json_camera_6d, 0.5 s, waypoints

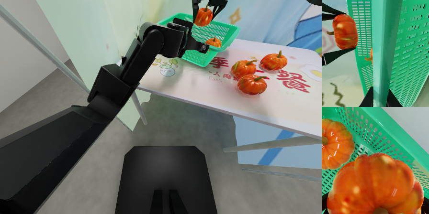R 203 -427 434, 6 23 97, 100 -7 -4, 83. L 95 -287 376, 39 -59 70, -20 69 70, 12. Base. Camera 288, 0 -50 -87
{"right": {"position": [0.203, -0.427, 0.434], "rotation": [-0.060, -0.971, 0.230, 0.997, -0.071, -0.043], "gripper": 0.083}, "left": {"position": [0.095, -0.287, 0.376], "rotation": [0.898, 0.414, -0.149, -0.203, 0.689, 0.695], "gripper": 0.012}, "base": [0.000, 0.000, 0.000]}

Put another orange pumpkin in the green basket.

{"right": {"position": [0.200, -0.390, 0.493], "rotation": [-0.095, -0.958, 0.271, 0.995, -0.102, -0.015], "gripper": 0.077}, "left": {"position": [0.095, -0.287, 0.376], "rotation": [0.898, 0.414, -0.148, -0.203, 0.690, 0.695], "gripper": 0.009}, "base": [0.000, 0.000, 0.000]}
